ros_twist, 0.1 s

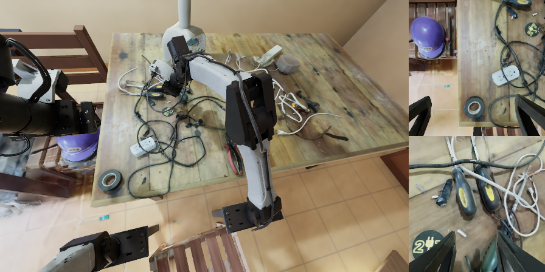R 542 3 85, 43 42 -80, 85 -49 21, 47. L 294 233 234, 45 0 -89, -1 -100 -1, 96. Camera 49 1 566, 43 -19 -88, -21 -97 11

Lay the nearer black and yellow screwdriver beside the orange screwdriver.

right_twist: {linear: {x: 0.042, y: 0.078, z: -0.013}, angular: {x: 0.01, y: -0.03, z: 0.13}}
right_gripper: {position: 0.049}
left_twist: {linear: {x: -0.003, y: 0.021, z: 0.012}, angular: {x: 0.03, y: -0.03, z: 0.04}}
left_gripper: {position: 0.098}
